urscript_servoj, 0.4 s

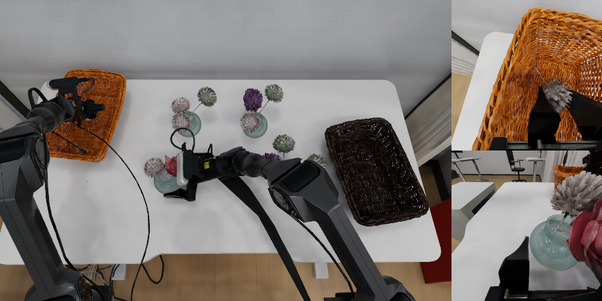R joints 35 152 -96 -83 -48 41, 320 164 30, -9 88 -47, 99 11 0, 80. L joints 14 132 -86 -15 13 17, 530 431 57, 55 8 -83, 18 -98 3, 38. Camera 3 5 907, 43 0 -90, 2 -100 1
servoj([0.6179, 2.6446, -1.6684, -1.4486, -0.8345, 0.7219]) # right
rq_move(51) # right
servoj([0.2491, 2.3103, -1.5063, -0.2579, 0.2275, 0.2919]) # left
rq_move(159) # left

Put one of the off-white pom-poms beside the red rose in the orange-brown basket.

rq_move(78) # right
servoj([0.2518, 2.3248, -1.5192, -0.2398, 0.2153, 0.2749]) # left
rq_move(185) # left
